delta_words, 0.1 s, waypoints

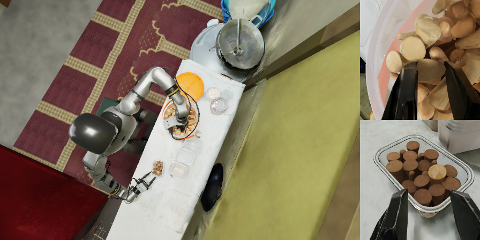R -168 984 -300, 67 44 59, 66 0 -75, 36. L 8 864 -12, 0 88 -47, -29 45 85, 21. Camera 1035, 0 100 4, 100 0 0

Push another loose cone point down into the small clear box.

R right 0 tipaway 0 close 1 L near 1 tipaway 0 close 6
